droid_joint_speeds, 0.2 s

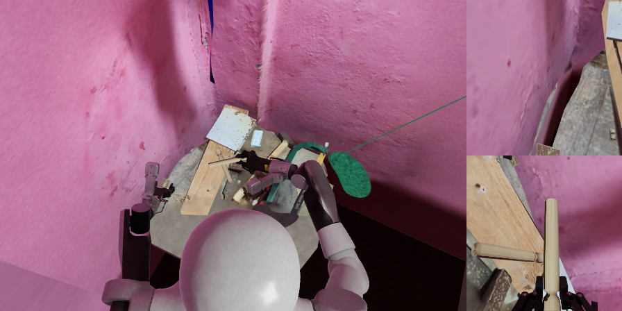R joints 36 22 -34 -66 -30 -35 37, 551 -3 127, 37 85 -38, 51 16 85, 19. L joints 6 8 -8 -103 2 48 -17, 468 287 24, 74 -7 -67, -9 -100 1, 55. Camera -32 15 1273, 46 1 -89, 6 -100 2

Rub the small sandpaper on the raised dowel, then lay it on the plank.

[0.00, 0.00, 0.00, 0.00, 0.00, 0.00, 0.00, 1.00, 0.00, 0.00, 0.00, 0.10, 0.00, -0.09, 0.01, 0.19]
